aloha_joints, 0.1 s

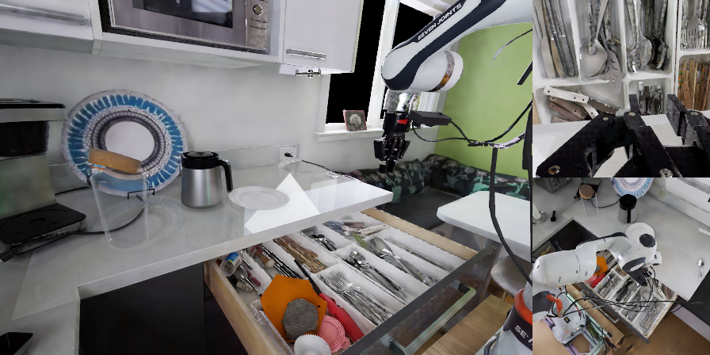R joints -4 -15 -15 -137 -2 123 -18, 437 -145 182, 1 3 -100, 1 100 3, 32. Camera -33 553 378, 82 -48 -30, -49 -87 4
[-0.061, -0.262, -0.264, -2.386, -0.033, 2.148, -0.306, 0.36]

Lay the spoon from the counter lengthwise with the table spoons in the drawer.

[-0.059, -0.146, -0.297, -2.294, -0.008, 2.192, -0.398, 0.36]
